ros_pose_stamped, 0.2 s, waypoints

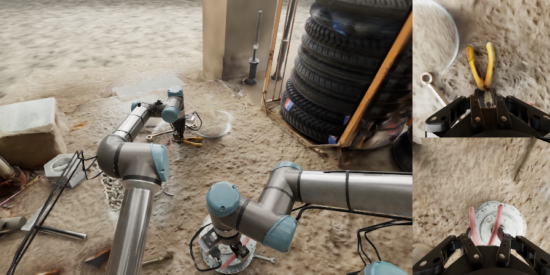R 166 -40 135, 9 -15 -98, 86 51 0, 70. L 839 126 10, 0 0 -100, -95 32 0, 38. Camera -142 69 855, 76 -7 -65, -9 -100 0
right_pose: {position: {x: 0.1664, y: -0.0396, z: 0.1347}, orientation: {x: 0.492, y: 0.866, z: -0.044, w: 0.076}}
right_gripper: {position: 0.0703}
left_pose: {position: {x: 0.8388, y: 0.1261, z: 0.0104}, orientation: {x: 0.581, y: -0.814, z: 0.002, w: 0.000}}
left_gripper: {position: 0.0377}

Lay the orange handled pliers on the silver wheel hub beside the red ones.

right_pose: {position: {x: 0.1601, y: -0.0379, z: 0.1325}, orientation: {x: 0.492, y: 0.866, z: -0.044, w: 0.076}}
right_gripper: {position: 0.0391}
left_pose: {position: {x: 0.8391, y: 0.1280, z: 0.0113}, orientation: {x: 0.581, y: -0.814, z: 0.002, w: 0.000}}
left_gripper: {position: 0.0050}
